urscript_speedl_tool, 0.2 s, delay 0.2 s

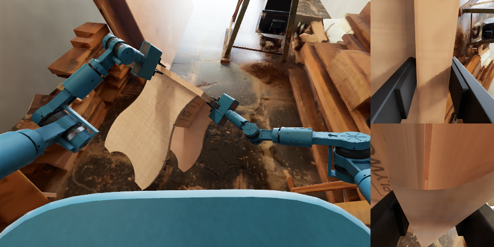R 137 636 617, -43 30 85, 52 -69 51, 30. L -122 488 695, 43 72 55, 46 -70 55, 28. Base. Camera 1262, 0 81 59, 100 1 0

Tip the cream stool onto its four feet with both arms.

speedl(in_tool([0.014, -0.008, -0.005, 0.02, 0.02, -0.03]), a=5) # right
rq_move(194) # right
speedl(in_tool([0.002, -0.014, -0.017, -0.02, 0.01, -0.01]), a=5) # left
rq_move(195) # left
set_base([0.000, 0.001, 0.00])
